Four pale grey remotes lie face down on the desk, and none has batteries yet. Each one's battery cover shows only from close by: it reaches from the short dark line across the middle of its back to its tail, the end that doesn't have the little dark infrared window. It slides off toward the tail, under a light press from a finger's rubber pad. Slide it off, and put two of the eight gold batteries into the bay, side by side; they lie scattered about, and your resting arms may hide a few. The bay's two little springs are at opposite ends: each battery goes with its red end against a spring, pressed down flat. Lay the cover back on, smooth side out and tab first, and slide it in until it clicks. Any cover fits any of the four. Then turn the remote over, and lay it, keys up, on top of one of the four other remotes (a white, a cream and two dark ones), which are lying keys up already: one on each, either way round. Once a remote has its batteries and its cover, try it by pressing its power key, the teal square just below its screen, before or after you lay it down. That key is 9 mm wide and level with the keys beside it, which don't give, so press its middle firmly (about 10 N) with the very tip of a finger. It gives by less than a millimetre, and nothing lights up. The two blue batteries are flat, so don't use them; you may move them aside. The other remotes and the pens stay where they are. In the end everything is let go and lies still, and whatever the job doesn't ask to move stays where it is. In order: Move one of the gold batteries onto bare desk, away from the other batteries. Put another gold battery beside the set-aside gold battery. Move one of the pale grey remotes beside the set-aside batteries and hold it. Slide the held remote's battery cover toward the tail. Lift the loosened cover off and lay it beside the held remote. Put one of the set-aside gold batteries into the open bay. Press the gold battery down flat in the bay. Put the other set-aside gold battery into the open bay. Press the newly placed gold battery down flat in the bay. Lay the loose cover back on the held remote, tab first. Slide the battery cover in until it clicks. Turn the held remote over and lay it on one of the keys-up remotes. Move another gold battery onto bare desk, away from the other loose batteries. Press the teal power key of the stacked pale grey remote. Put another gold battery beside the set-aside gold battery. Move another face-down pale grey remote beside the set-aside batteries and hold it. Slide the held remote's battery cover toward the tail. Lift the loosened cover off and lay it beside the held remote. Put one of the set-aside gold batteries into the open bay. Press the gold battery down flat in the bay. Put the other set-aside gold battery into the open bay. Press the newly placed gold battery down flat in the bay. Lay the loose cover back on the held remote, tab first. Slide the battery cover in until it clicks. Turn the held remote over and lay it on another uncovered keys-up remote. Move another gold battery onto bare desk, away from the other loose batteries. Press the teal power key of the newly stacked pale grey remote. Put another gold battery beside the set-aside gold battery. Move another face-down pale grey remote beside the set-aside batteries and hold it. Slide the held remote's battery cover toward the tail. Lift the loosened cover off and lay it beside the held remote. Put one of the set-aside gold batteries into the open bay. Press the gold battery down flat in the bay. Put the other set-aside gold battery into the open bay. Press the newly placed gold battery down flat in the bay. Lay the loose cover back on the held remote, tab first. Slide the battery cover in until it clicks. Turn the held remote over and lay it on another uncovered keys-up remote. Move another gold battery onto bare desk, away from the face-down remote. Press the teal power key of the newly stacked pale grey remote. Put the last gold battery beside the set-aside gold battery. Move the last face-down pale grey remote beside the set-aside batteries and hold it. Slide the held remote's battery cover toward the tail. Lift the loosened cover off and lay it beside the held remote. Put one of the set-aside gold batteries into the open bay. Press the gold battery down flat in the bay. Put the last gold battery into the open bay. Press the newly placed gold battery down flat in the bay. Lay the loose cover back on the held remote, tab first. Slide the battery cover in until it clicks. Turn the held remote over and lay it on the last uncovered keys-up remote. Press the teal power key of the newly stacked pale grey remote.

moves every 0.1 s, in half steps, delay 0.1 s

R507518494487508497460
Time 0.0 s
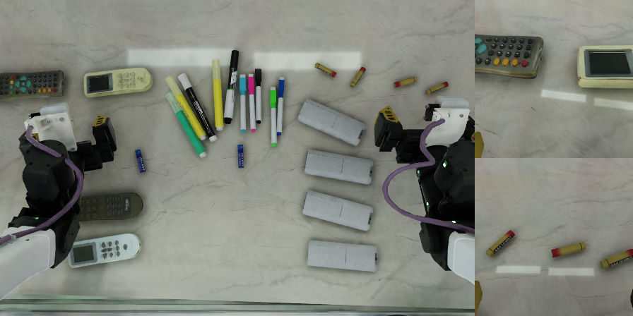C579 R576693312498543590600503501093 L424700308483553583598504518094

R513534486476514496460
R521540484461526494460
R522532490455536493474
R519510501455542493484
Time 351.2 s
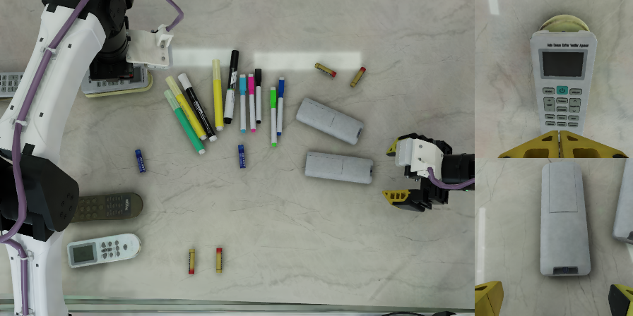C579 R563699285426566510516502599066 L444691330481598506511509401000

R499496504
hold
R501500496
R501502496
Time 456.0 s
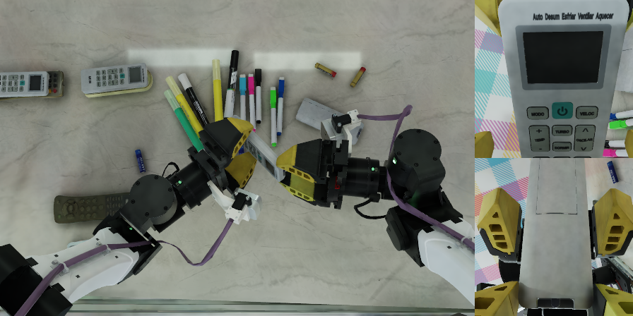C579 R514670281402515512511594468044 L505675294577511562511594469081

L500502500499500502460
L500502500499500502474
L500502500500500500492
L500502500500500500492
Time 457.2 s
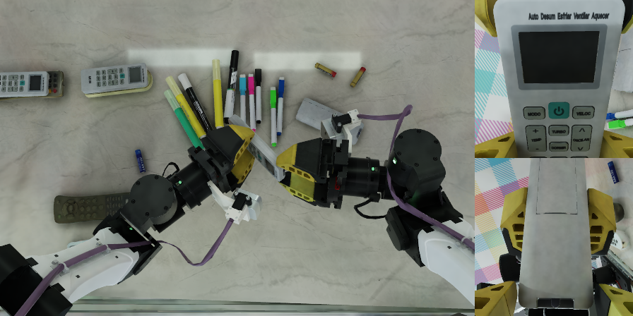C579 R514670281402515512510594469054 L505676294577512562511594469044

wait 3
R513506493494498500500
R523512486487496497500
R547520484482500494500
R565528481477502490500
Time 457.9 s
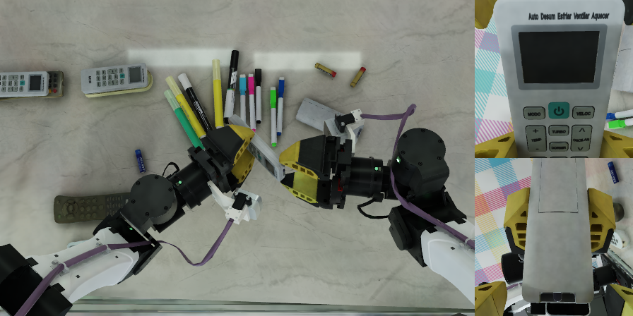C579 R516670281402515512510594467061 L505676294577512562511594469044

R571538496493504479500 L492518494492498508490
R568548509507504469500 L484536488482496517490
R558558539534500448500 L462550475472492526490
R551572561554498430500 L443550463465488534490
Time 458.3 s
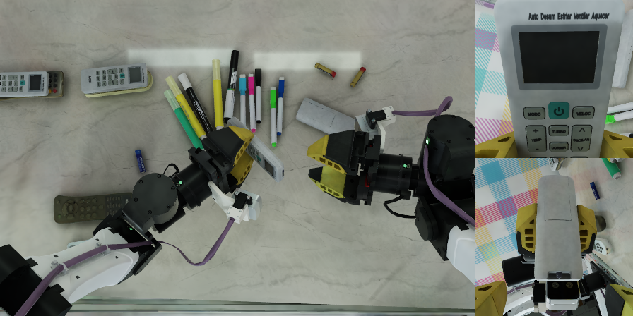C579 R527671285405524519518594470061 L505679293576518562507593464044

R548588574564486413500 L423542452464484536490
R553608577565478400500 L414548446459482540490
R556610574559462394500 L410556439457482540490
R557606568554448391500 L407562437455480541490
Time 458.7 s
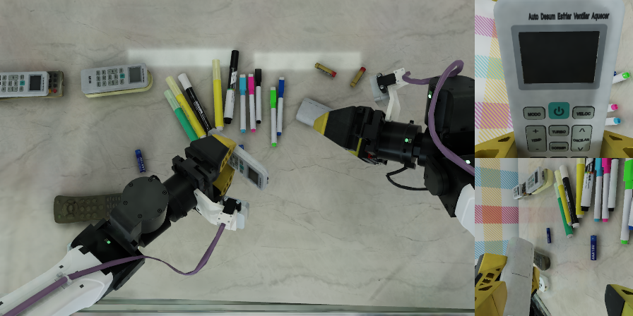C579 R533676300418549529553585506061 L496678289568535564499589453044

R553600561545434395500 L404564434452480539490
R548600550535424398500 L402562432452480539490
R541598537521418408500 L399554431450480540490
R537596530513416414500 L399544431452478537490
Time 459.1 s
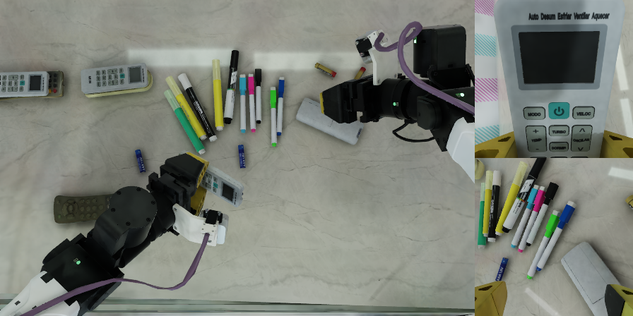C579 R539684317441575530578543546061 L485683281556556561490578438044

R531590525507418424500 L395532430452478537490
R528584522501418432500 L389528430450474538490
R518578520498430445500 L379530422444472539490
R509572520499440457500 L372532413440472540490
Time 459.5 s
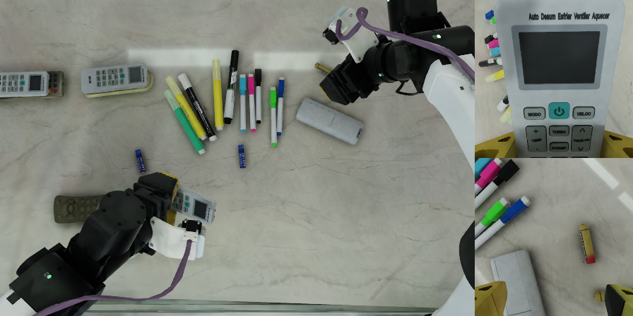C579 R542690329460588524564508577061 L472685273540575553486562423044

R506572500492458469500 L363534403432470540490
R503570489486470479500 L359532394428470539490
R504566476482482486500 L359534396425470536490
R503560472480490489500 L366536396422472533490
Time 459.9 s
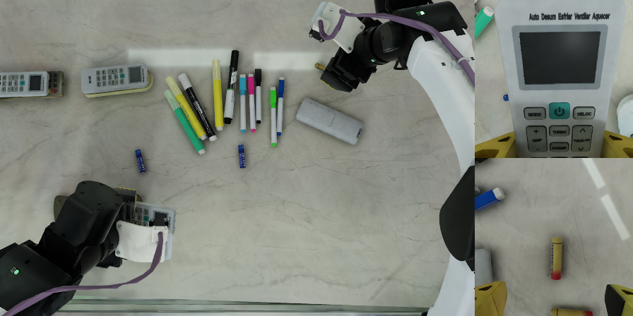C579 R542694336467592523547496588061 L454688265517592536493537407044

R503554470481494490500 L387542416430480524490
R501550471481496492500 L413538434440490516490
R501548471480496495500 L448530451456500507490
R501548471480498495500 L472520464468506502490
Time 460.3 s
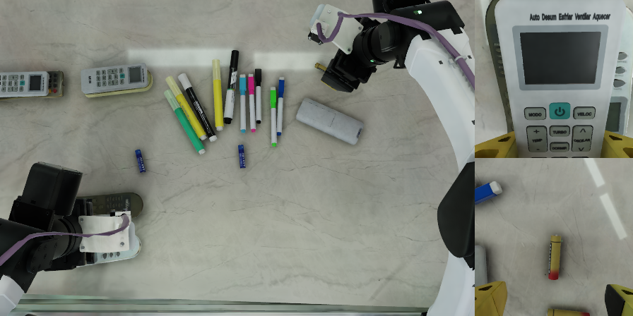C579 R542695336468592522545495589061 L436693260500599513507513401044

R501548471480498495500 L490510470477510498490
R501548471480498495500 L495506472481508497490
R499542473482498494500 L499502473484506496490
R499526480487498497500 L503500472484506496490
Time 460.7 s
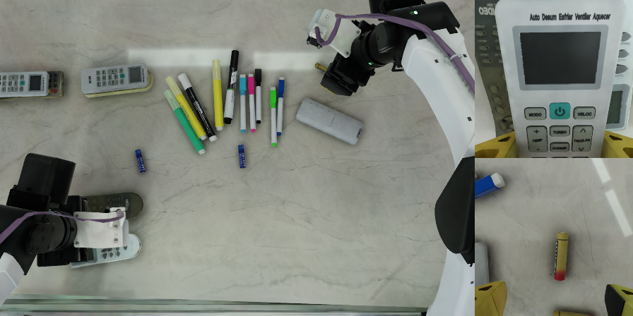C579 R542699334469593517545498589061 L433696259498600505507505400044

R499508490 L503498472486504495490
L503498472486504495490
R501496502 L503498470486504495490
L503498470486504495490
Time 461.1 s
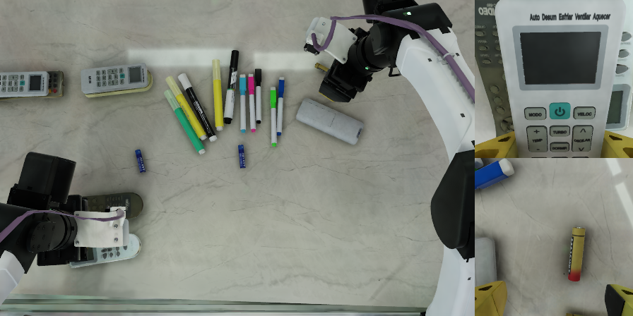C579 R542702332470594513544502590061 L433696259498600505506505400044

L501500471486504495490
L499500473487504497490
L500500477489502499490
L500500484494502500490
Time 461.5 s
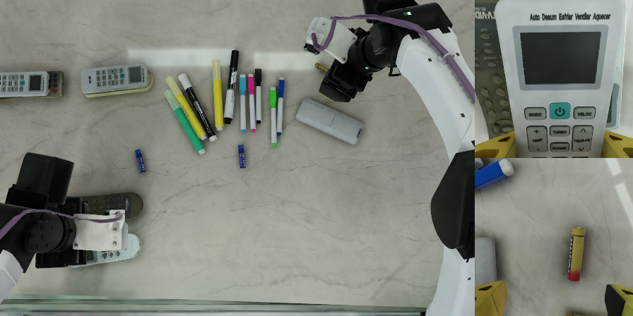C579 R542701332470594513544502590061 L433696257500600501505501400044

L500500492
hold
hold
hold
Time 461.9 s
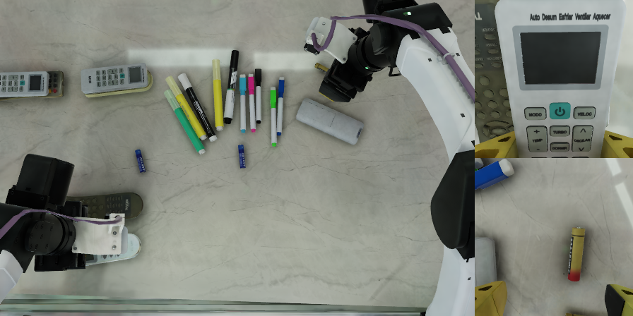C579 R542701332470594513544502590061 L433696256500600499504499400044

hold
R500500500502500499466 L500502506500498500490
R500500500502500499466 L500504515
R499502504502502499483 L498508532501492502490
R500506508502504499500 L499510550501490502490
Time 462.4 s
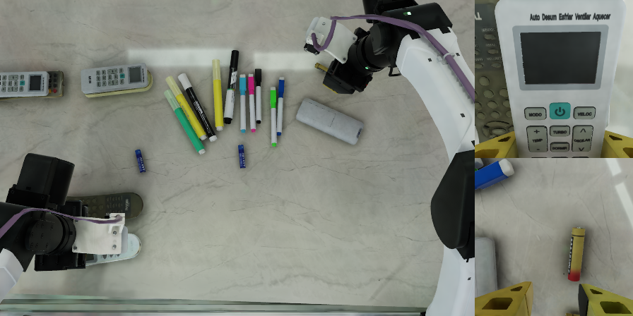C579 R542701332470594513544502590028 L433696256500600498504498400044

R498512515502506499500 L497514561504488501490
R495520520500510500500 L497516567509486502490
R494528524500512500500 L497520561511488501490
R494532526500512500500 L500522554511490501490
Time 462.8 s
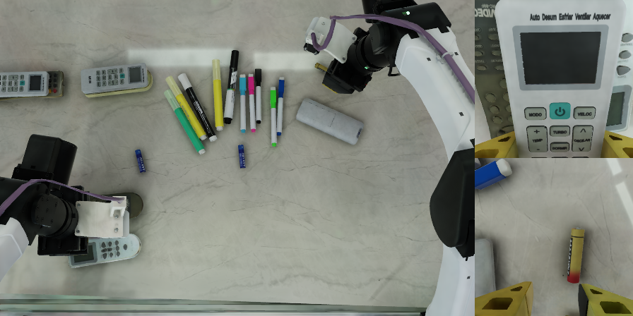C579 R542703332470595512545502589028 L433698261499600494507494400044

R494532526502510499500 L498524546511490501490
R494528526504508499500 L498526542511492501490
R494526524506508498500 L497524538509492502490
R494526524506506498500 L496524532509492502490
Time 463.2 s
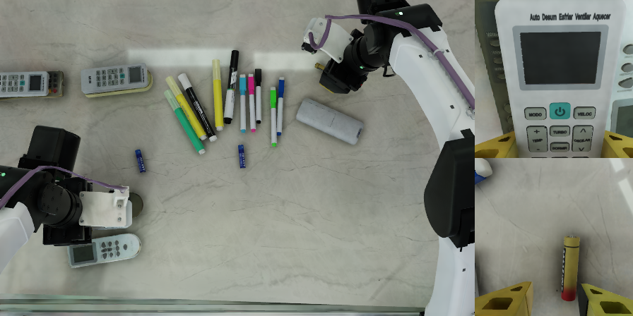C579 R542707334470595512547504588028 L433702265499600495508495400044

R495522522504506499500 L497520528509492502490
R494520516504506499500 L496516524509492502490
R495514514504506499500 L497514519506492500490
R495506514504504499500 L496514516504492501490
